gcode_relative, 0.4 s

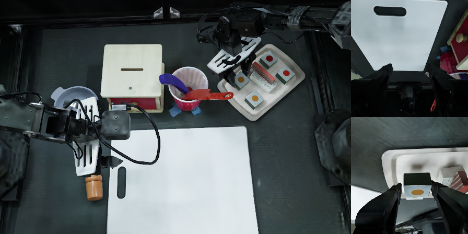R 199 -189 47, -27 -21 -94, 60 -80 1, 36. L -11 116 160, 1 -51 -86, 100 2 0, 57. Camera -215 -2 866, 35 -1 -94, -4 -100 0

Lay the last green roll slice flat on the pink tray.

T1 G91 G1 X0.2 Y-0.3 Z-0.1 A0.0 B0.0 C0.0 S25.0
T2 G91 G1 X0.0 Y0.0 Z0.0 A0.0 B0.0 C0.0 S57.6
